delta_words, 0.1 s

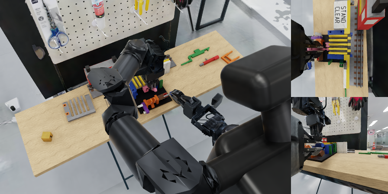R 129 909 632, -67 7 74, 4 100 -6, 15. L 30 881 662, 0 100 1, 89 0 46, 9. Camera 1080, 0 83 56, 100 0 0

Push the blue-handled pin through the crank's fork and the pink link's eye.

R tipaway 0 close 15 L left 2 up 1 away 2 tipaway 0 close 9
